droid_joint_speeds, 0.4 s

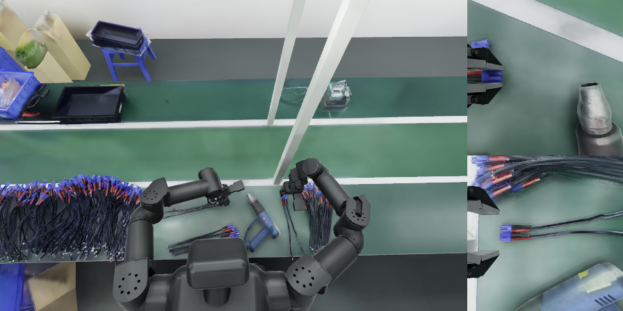R joints -70 -56 81 -75 48 -67 49, 420 -340 103, 0 0 -100, -2 100 0, 50. L joints -73 14 -98 -80 72 64 1, 413 -11 29, 6 -16 -99, -94 -35 0, 18. Camera 29 -38 1274, 47 -2 -88, -3 -100 1

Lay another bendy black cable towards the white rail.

[0.00, 0.00, 0.00, 0.00, 0.00, 0.00, 0.00, 0.52, 0.02, -0.03, -0.03, 0.07, -0.05, -0.05, -0.04, 0.97]
